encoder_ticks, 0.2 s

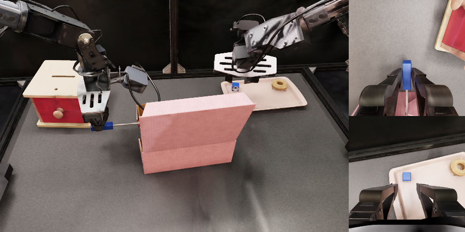R joints -31 16 24 -47 48 101, 313 -172 60, 56 -12 -82, -19 -98 1, 32. L joints 29 2 31 1 57 25, 159 190 69, 0 0 -100, 100 9 0, 14. Camera -314 55 530, 73 -6 -69, -8 -100 0
1694,2227,2316,1516,2591,3198,32,2381,2070,2397,2061,2697,2330,14

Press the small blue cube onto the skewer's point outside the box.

1650,2259,2298,1496,2556,3186,31,2371,2080,2381,2057,2693,2318,0
